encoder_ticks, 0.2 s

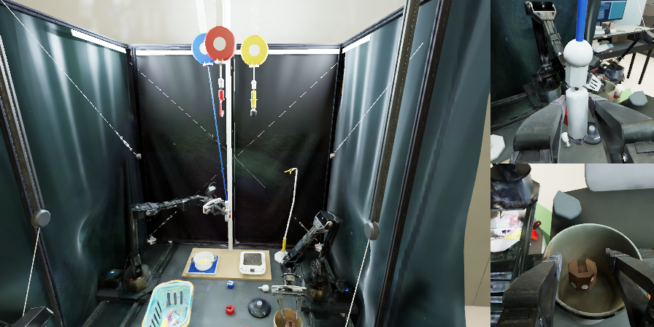R joints 7 -14 68 -95 -70 37, -229 -313 144, -94 -1 -35, -1 100 0, 47. L joints 44 4 2 -91 72 93, 157 1 406, -50 -87 -3, -87 49 6, 21. Camera -999 -168 1026, 96 6 -28, 6 -100 1
2129,1889,2824,962,1257,2473,47,2544,2096,2069,1012,2870,3101,21

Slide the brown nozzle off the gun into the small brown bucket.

2129,1890,2826,963,1257,2470,50,2544,2096,2069,1012,2870,3101,0
